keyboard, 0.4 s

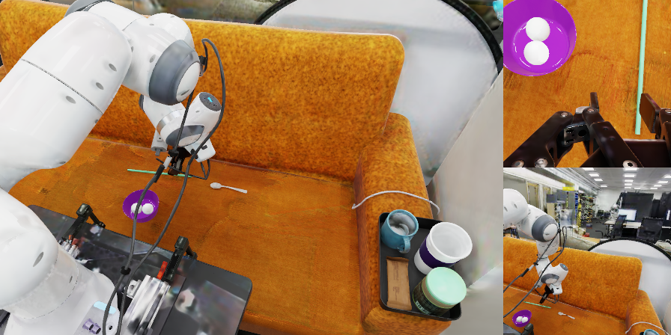R -268 946 728, -46 89 2, 5 0 100, 45. Camera 1065, 0 79 61, 100 0 0

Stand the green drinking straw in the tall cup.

> d12 f30 w19 e2
